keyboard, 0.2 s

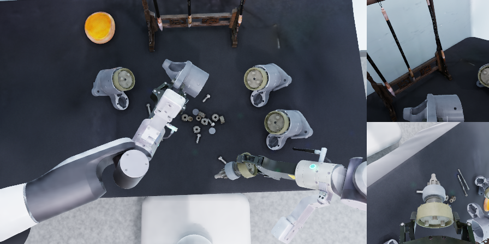R 138 745 14, -65 74 14, -66 -65 37, 62. L -47 720 212, 35 44 83, 85 21 -47, 19. Camera 868, -4 99 16, 100 4 0

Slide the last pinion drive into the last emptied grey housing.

R> a2 r21 w21 e2 x41 L> a4 w6 k2 q2 l5 x19
